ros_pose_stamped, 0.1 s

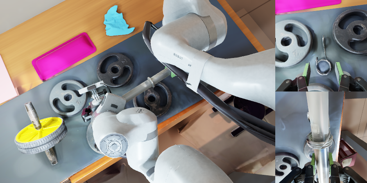R 583 -138 162, -24 12 -96, -97 1 24, 28. L 647 127 53, 57 -6 -82, -12 -99 -1, 57. Camera 390 119 1005, 22 -14 -97, -53 -85 0
right_pose: {position: {x: 0.5834, y: -0.1380, z: 0.1624}, orientation: {x: 0.693, y: -0.708, z: -0.127, w: 0.047}}
right_gripper: {position: 0.0279}
left_pose: {position: {x: 0.6468, y: 0.1272, z: 0.0531}, orientation: {x: 0.951, y: -0.057, z: 0.302, w: 0.015}}
left_gripper: {position: 0.0574}

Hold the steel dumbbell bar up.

right_pose: {position: {x: 0.5834, y: -0.1379, z: 0.1625}, orientation: {x: 0.694, y: -0.707, z: -0.126, w: 0.046}}
right_gripper: {position: 0.0000}
left_pose: {position: {x: 0.6395, y: 0.1211, z: 0.0968}, orientation: {x: 0.963, y: 0.026, z: 0.264, w: 0.052}}
left_gripper: {position: 0.0578}
